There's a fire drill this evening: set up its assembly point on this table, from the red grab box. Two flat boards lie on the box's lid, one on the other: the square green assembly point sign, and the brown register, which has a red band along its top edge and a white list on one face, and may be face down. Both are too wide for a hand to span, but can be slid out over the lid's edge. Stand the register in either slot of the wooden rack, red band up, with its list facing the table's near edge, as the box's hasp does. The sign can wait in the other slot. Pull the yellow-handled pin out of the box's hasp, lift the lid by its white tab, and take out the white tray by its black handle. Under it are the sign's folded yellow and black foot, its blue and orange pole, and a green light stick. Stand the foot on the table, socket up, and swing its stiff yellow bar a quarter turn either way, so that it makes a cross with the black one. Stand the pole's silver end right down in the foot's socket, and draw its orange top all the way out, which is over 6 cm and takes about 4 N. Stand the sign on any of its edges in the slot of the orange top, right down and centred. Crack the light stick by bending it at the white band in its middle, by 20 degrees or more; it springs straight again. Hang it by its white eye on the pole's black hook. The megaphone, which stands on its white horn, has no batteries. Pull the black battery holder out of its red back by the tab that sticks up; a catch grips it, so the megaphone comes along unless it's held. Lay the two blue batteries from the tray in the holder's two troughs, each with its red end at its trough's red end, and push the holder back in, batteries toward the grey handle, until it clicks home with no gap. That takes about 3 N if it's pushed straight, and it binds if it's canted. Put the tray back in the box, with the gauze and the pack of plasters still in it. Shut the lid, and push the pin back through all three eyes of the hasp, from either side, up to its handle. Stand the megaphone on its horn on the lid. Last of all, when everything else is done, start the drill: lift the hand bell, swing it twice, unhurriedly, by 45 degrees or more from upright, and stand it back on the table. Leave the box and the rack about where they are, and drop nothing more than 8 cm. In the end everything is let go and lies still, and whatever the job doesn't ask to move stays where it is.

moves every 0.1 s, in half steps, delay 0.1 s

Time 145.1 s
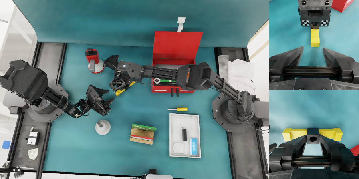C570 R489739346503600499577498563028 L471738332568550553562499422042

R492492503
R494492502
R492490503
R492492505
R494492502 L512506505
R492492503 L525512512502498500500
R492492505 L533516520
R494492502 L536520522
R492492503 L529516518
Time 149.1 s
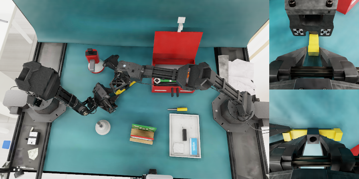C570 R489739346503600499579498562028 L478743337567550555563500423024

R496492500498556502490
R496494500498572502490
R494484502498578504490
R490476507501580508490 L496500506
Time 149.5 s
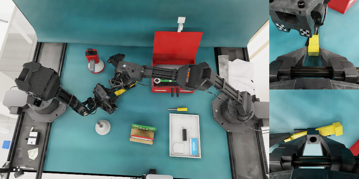C570 R490739344504600497596497527028 L479743336568550554562500422024

R491478509501580508490 L496500506
R490478507501580508490 L496500506
R490480507499580508490 L496498506
R492480505498580506490 L496500506
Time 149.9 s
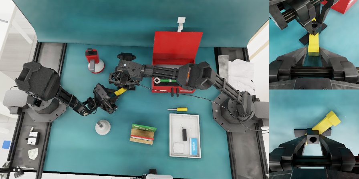C570 R490739345502600496598497478028 L479743336568550554563500422024

R492480507498580506490 L498498504
R494482502498578506490
R496482502498570506490
R494482502500562506490
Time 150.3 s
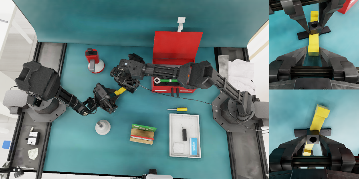C570 R489739345500600496577497436028 L479743337567550554563500422024

R496482502500546504490
R496482500500534504490
R494476502500520504490
R494474504502510504490
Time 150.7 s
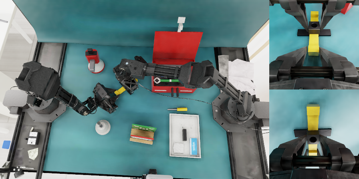C570 R489739345499600496561497421028 L479743337567550554563500422024

R498488504500506502490
R500500502500504500490
hold
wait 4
R500498502500504500517 L500498500500500500521
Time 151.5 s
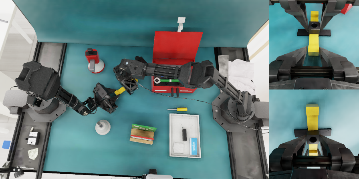C570 R489739345499600496561497421028 L479743337567550554563500422024

R500498502500504500517 L500500500500500498521
R496454504502502504512 L481468481498500498515
R490404507503500508500 L461440461
R527378514501508510487 L461446455
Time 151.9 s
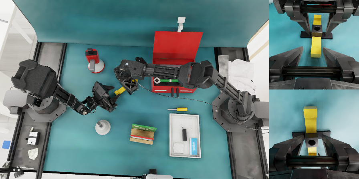C570 R491739345502600495560495420044 L476736336567548557565499424043

R562366520499518514487 L467468460498506506500
R598386531499528516492 L479494481499502508500
R619410538499534516500 L489504487498502506500
R629432539499538516500 L495508490
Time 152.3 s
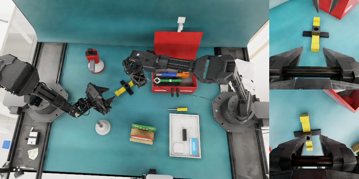C570 R506723348496600494549496413031 L472731333566550556565498424043

R633444535501540518500 L497508488500506504500
R635462533501544518500 L499508488500506504500
R635474533501546518500 L501508486500506502500
R637494534501550516500 L501506490
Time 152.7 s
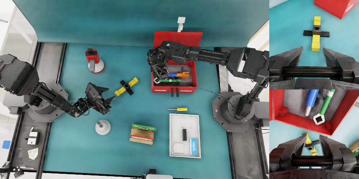C570 R533717355485599497521500402031 L472732332567550555564499423043

R639510536503552514500 L500506494
R598540525501538508500 L498506500
R555564514498522504500 L500504498
R520560503498508500500
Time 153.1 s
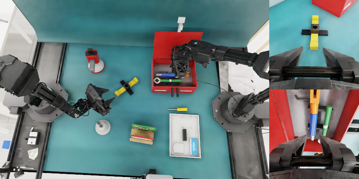C570 R549723359480598501500501400031 L472732331567550554563499422043

R506542502
R502524500
R502512500
R500506502
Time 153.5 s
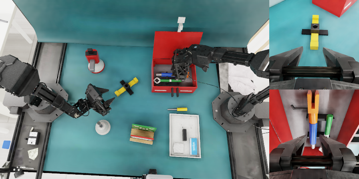C570 R550727359480598501498501400031 L472732331567551554563499423043

R500506500
R500504502
hold
hold
hold
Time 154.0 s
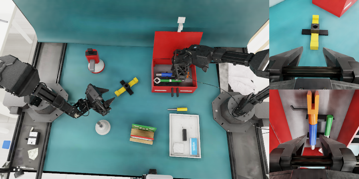C570 R550728359481598500499500400031 L472732331567550554563499423043

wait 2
R500524502
R500548502
R502550498
R502538498
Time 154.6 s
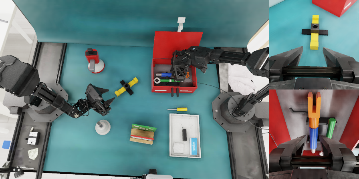C570 R549734359480598501499501400031 L472732331567551554563499423043

R500520496
R502510496
R502504496
R502502496
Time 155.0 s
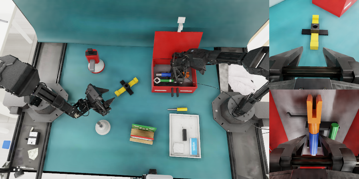C570 R549736359480598501499501400031 L472732331567551554563499423043

R502502496500500500476
R502502496500500500476
R502502498500500500488
R500500498500500500489
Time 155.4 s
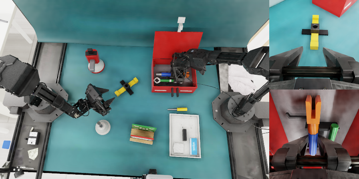C570 R549736359480598501498501400018 L472732331567550554563499423043

R500500498500498500489
hold
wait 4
R498460502502500502490
R495420508504500504490
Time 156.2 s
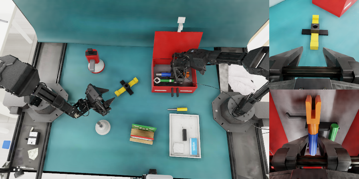C570 R550736359481598500499500400018 L472732331567550554563499423043

R480378507514488503490
R468356504524476500490
R448384498538456493490
R435422493547444487490
